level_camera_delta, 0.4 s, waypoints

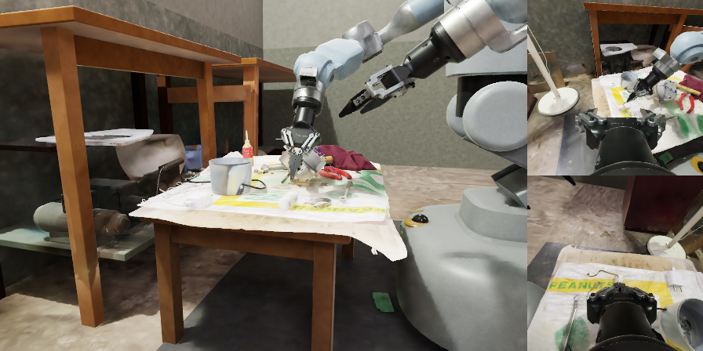R 62 164 771, -23 80 -55, -96 -11 24, 2. L 153 26 643, -66 59 46, 55 -3 83, 104. Camera 230, 0 20 98, 100 1 0

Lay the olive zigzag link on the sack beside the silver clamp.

R526545461500502500498
